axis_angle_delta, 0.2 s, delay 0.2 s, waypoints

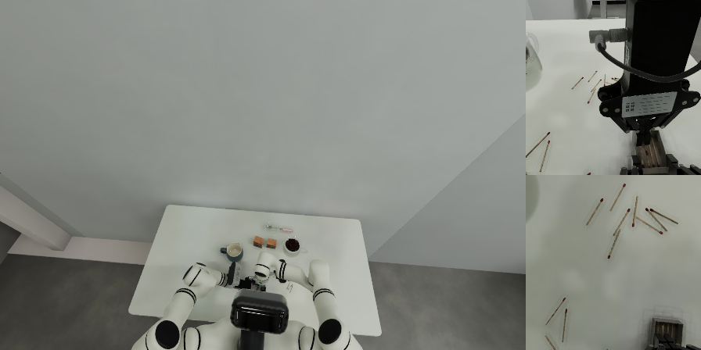R 259 -48 31, 1 -1 -100, -100 -5 -1, 2. L 251 -17 16, -6 -78 -62, -100 8 1, 31. Camera -43 -13 1319, 62 -3 -79, -1 -100 3

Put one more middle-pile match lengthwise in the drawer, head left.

right position: -0.9 0.3 -0.9; rotation: 0.07 0.08 -0.99 6.6; gripper: 0.0
left position: 0.0 0.0 0.0; rotation: 0.74 -0.67 0.01 0.5; gripper: 3.0
